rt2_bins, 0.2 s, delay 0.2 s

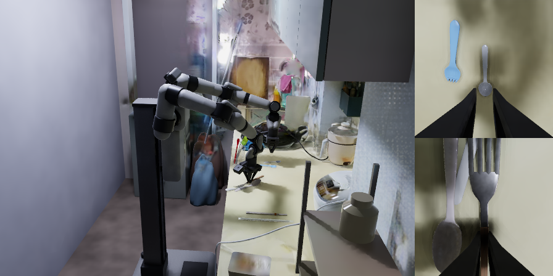R 424 -16 12, -1 1 -100, -73 68 1, 8. L 548 245 79, -1 1 -100, 2 100 1, 19. Base. Camera 375 -1774 882, -9 93 -34, 100 10 0

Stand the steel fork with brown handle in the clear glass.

0 130 126 161 127 127 128 255 128 128 128 128 128 128 199 128 128 128
